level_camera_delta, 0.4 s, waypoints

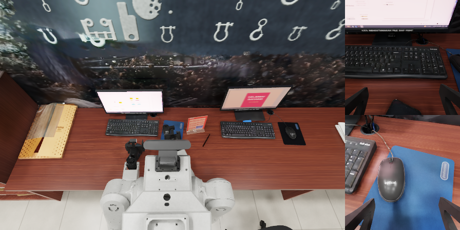R -8 1345 697, -14 59 80, 98 -1 18, 81. L -267 1278 597, -2 35 94, 100 1 2, 89. Camera 1436, 0 84 54, 100 0 0

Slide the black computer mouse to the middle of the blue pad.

R462512527495494500499 L502499501
